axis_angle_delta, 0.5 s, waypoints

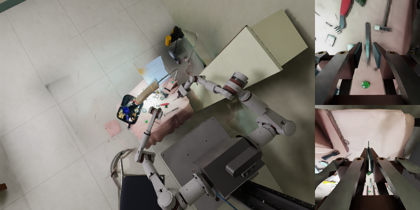R 531 -132 53, 0 21 -98, -100 0 -1, 3. L 517 102 29, 0 -18 -98, -100 -1 0, 24. Camera 305 258 1436, 19 -14 -97, -57 -82 0

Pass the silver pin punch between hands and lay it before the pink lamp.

right position: 0.0 0.0 -0.8; gripper: 0.0
left position: -0.1 0.6 0.0; rotation: 0.18 -0.73 -0.66 0.3; gripper: 2.6
